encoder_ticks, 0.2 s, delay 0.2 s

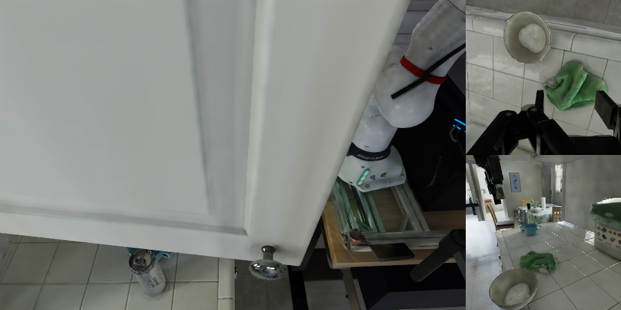R joints -3 -23 5 -148 -22 127 9, 419 -51 272, 7 -33 -94, -9 94 -34, 55. Camera 422 614 819, -3 -66 -75, -100 4 0
2013,1783,2106,365,1798,3495,2145,55

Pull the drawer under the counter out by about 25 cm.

2017,1773,2186,284,1729,3575,2284,55
